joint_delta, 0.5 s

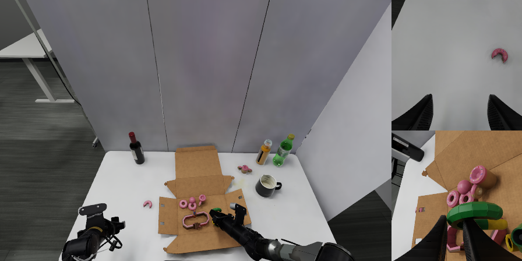R joints 47 94 -25 7 -36 51, 275 -43 124, 66 60 -45, 10 -66 -74, 14. L joints 14 41 -35 -1 52 1, 193 354 214, 57 14 -81, 24 -97 0, 52. Camera -46 32 945, 71 2 -71, 3 -100 1

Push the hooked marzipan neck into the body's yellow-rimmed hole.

R528538527474418499494 L500500500500500500499
